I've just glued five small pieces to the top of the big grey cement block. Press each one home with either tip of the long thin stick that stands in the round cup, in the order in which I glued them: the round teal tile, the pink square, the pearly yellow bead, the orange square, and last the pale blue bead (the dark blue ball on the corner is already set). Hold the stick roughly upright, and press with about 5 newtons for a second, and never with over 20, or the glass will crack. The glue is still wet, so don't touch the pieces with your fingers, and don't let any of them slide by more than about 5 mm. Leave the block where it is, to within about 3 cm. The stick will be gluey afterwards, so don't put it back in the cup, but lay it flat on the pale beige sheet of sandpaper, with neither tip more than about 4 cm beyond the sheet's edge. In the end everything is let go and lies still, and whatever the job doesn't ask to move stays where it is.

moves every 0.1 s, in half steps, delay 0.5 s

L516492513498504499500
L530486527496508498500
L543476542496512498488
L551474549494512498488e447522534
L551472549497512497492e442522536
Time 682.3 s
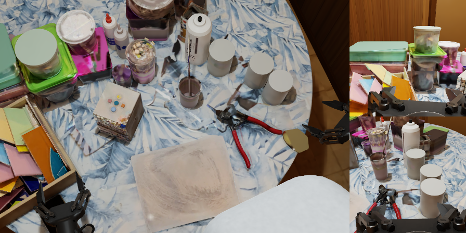C569 R590768350439557555567501574090e612749223 L427765307471527592595500530090e475746155

L553476550497514497490
L553482550494514498492
L551480549496514498494
L551482549497512497491e459522557
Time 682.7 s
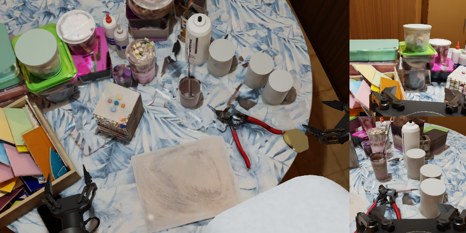C569 R590768350439557555567501574090e612749223 L433763312476531592597499525083e472749159

L553490550495512496492e417510559
L551492549494514498494
L551496549494514500490
L552498552494514500492
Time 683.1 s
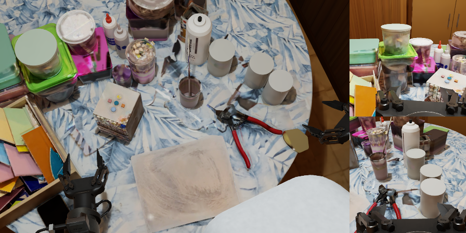C569 R590768350439557555567501574090e612749223 L443760322486536592599498516071e462754169

L551500549494514500495
L548502550496512500495
L550504551494512498500
L549506549494512498500e450480583
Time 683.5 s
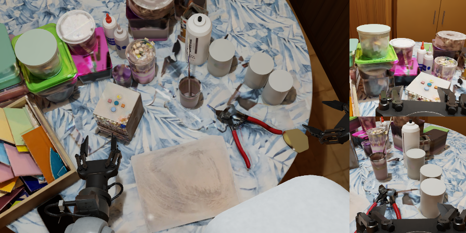C569 R590768350439557555567501574090e612749223 L454758332495539592600494508061e446755181

L545508549496512500500e460480581
L548512550494512500500
L546510551494512498500
L546512551494512498500e486484574
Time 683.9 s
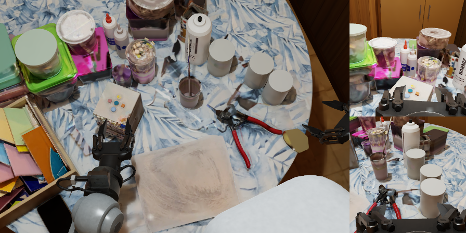C569 R590768350439557555567501574090e612749223 L463757341503542591600494500054e430753195

L546518551494510498500e488480575
L545516549494510498500
L545518549494510500500
L546520551494510500500
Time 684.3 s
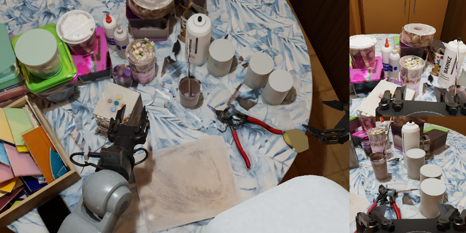C569 R590768350439557555567501574090e612749223 L475759352513546588599491490051e423749213

L545522549494510498500e491470570
L541524547494510498500e487462568
L537524548496510500500
L536524543494510498500
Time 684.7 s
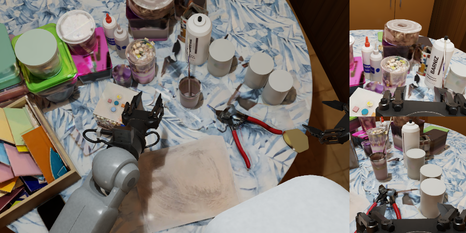C569 R590768350439557555567501574090e612749223 L485762362521549584598488482051e423747228

L522518531496506498500e495470543
L513514525497502501500e488464540
L514512523497504501500
L517512522
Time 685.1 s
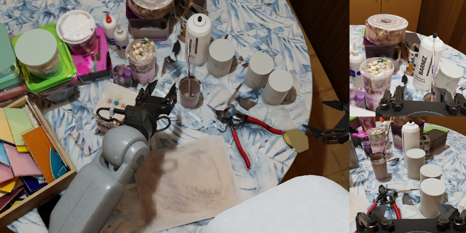C569 R590768350439557555567501574090e612749223 L495766372529552580596485475051e423742241

L512510518498502499500
L510508513e483462530
L508506512499502502500e477452534
L501506513500504504500
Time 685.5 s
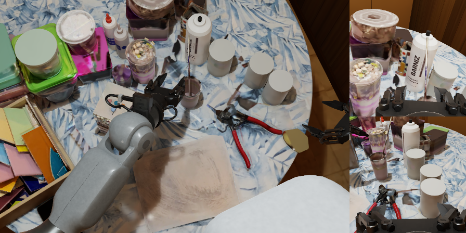C569 R590768350439557555567501574090e612749223 L501769378533554577594483471051e423738250

L504508510
L506506511498502499500
L507504509e491470522
L501502507e488470519
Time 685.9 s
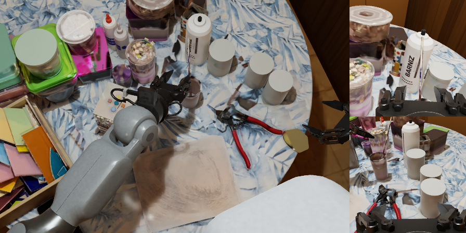C569 R590768350439557555567501574090e612749223 L505770380536554576593481470051e423735254

L494500504
L496502500
hold
hold
